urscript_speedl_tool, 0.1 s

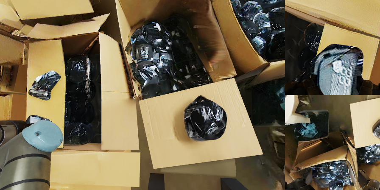R 480 238 -80, 0 88 48, -100 -2 3, 87. L -506 543 -67, -22 98 -1, -94 -22 -27, 68. Camera 847, -12 99 12, 99 12 0

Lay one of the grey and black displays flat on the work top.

speedl(in_tool([0.000, 0.000, 0.000, 0.00, 0.00, 0.00]), a=5) # right
rq_move(2) # right
speedl(in_tool([0.128, -0.261, -0.042, 0.09, 0.04, 0.01]), a=5) # left
rq_move(127) # left
